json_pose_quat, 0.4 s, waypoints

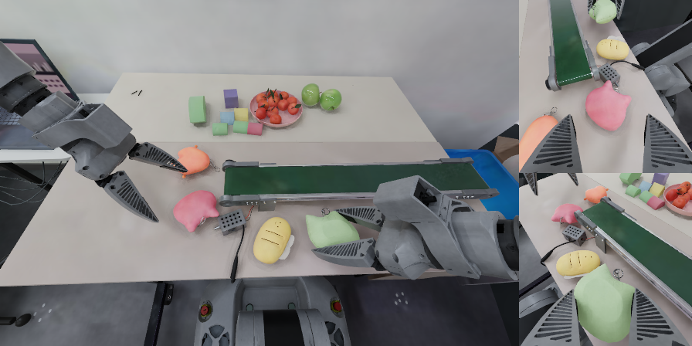R 426 -88 84, 30 44 -85, 78 -62 -4, 95. L 515 261 96, -16 -52 -84, -96 28 1, 118. Camera 309 76 488, 55 -4 -84, -2 -100 3
{"right": {"position": [0.426, -0.088, 0.084], "rotation": [0.137, -0.867, -0.415, -0.241], "gripper": 0.095}, "left": {"position": [0.515, 0.261, 0.096], "rotation": [0.229, 0.579, -0.765, 0.164], "gripper": 0.118}}

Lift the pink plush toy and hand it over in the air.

{"right": {"position": [0.430, -0.090, 0.080], "rotation": [0.133, -0.866, -0.415, -0.245], "gripper": 0.089}, "left": {"position": [0.521, 0.262, 0.096], "rotation": [0.227, 0.577, -0.767, 0.166], "gripper": 0.120}}
